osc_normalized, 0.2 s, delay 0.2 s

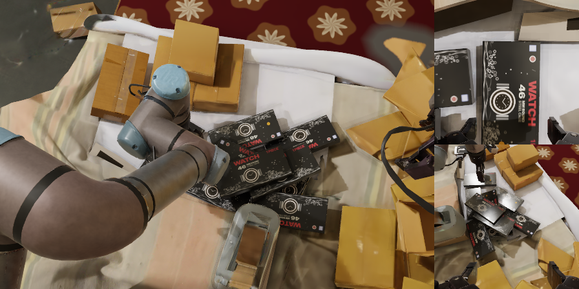R 510 -355 403, 19 33 -93, 87 -50 0, 87. L 622 117 51, 2 4 -100, 43 90 4, 87. Camera 119 -44 1271, 38 4 -92, 11 -99 0

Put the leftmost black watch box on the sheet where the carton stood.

[0.000, 0.000, 0.000, 0.000, 0.000, 0.000, -1.00, -0.005, -0.004, -0.026, 0.012, 0.009, -0.009, -1.00]
